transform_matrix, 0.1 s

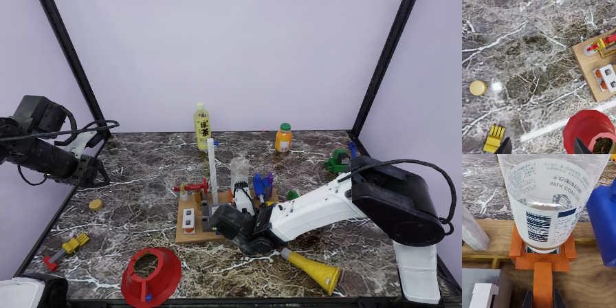R 266 -33 45, 84 7 -54, 9 -100 2, 16. L 238 332 224, 43 -22 -88, -30 -95 9, 54. Camera -171 -6 653, 76 1 -65, 0 -100 -1
right matrix: 0.540 0.089 0.837 0.266 0.062 -0.996 0.066 -0.033 0.840 0.016 -0.543 0.045; gripper: 0.016
left matrix: 0.853 -0.301 0.426 0.238 -0.225 -0.949 -0.221 0.332 0.470 0.093 -0.878 0.224; gripper: 0.054

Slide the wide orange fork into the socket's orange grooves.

right matrix: 0.546 0.097 0.832 0.274 0.067 -0.995 0.073 -0.032 0.835 0.016 -0.550 0.045; gripper: 0.000
left matrix: 0.853 -0.301 0.427 0.239 -0.224 -0.949 -0.222 0.332 0.472 0.093 -0.877 0.224
